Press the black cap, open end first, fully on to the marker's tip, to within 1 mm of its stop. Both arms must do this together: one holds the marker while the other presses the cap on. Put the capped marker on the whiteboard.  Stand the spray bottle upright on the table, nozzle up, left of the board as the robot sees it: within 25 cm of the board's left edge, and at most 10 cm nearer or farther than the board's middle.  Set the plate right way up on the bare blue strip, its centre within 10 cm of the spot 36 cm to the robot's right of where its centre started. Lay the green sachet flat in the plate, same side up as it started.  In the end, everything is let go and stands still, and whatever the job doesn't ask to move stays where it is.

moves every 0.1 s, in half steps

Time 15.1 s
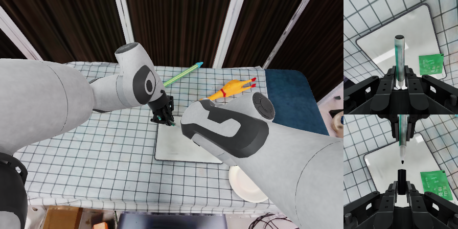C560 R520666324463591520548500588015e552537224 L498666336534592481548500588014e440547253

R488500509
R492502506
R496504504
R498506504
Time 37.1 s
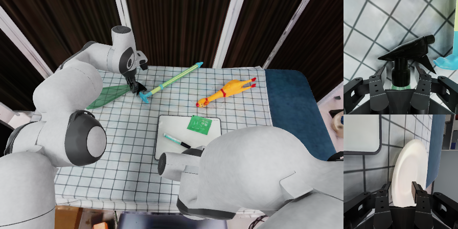C560 R562692288582557499557418500035e538548245 L447697402493600496553500415050e435602289

R496500502500500500465 L504498500500502500460
R498498502500500500465 L504498500500502500460
R498498502500500500467 L504498500500502500460
R502498502500502500482 L504502498498502500467
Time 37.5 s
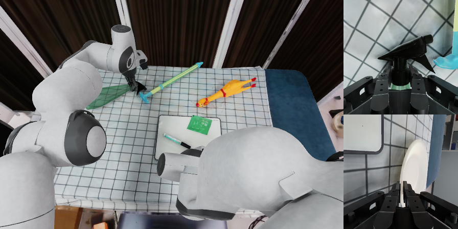C560 R561692288582557500557418500005e538548244 L447696402493600496553500415028e435602289

R502498502 L504504498498502500472
R502500502500502500495 L504504498498502500472
R502500502500502500495 L504504498498502500472
L504504498
L504504498
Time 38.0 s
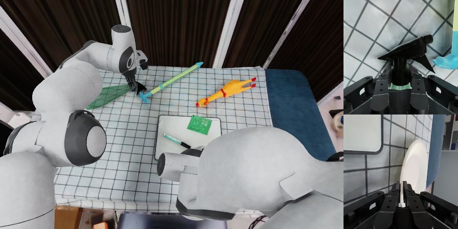C560 R561692288582557500557418500005e538548244 L447696402493600496553500415028e435602289

L502504500
L502504500
R502474502 L482494503
R502448502 L460484506
R532416502 L468440500500504494490
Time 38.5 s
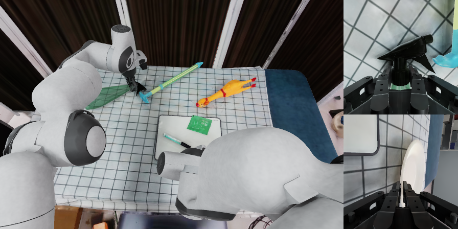C560 R561690289582557499557418499005e539547242 L446696402493600495553500415028e434601289

R560392499 L478396493499504488490
R618408494 L514366467496512468490
R664432488 L551354435492520450490
R692460488 L566360409491526436490
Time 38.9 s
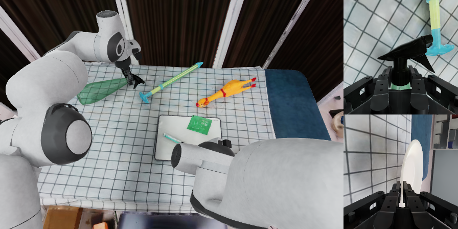C560 R576678290582557499556418498005e547541233 L448679400508600494547491412028e429591286

R700484486 L565372393493530430490
R694494488 L552382387496530426490
R688496493 L540386386498530426490
R684494497498494502496 L527388391502526426490
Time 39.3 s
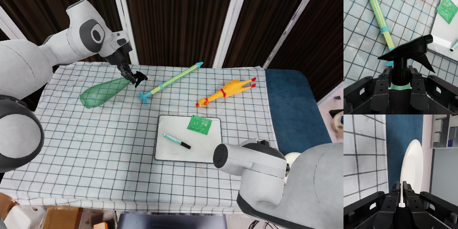C560 R607677289582557498557418497005e557539231 L457661386542590488526475407028e417575278

R682494501498494500496 L517388395506524426490
R654516502498494500496 L505388400510522425490
R627538510496494500496 L497390404512520423490
R579566516496494498496 L485396409514518423490
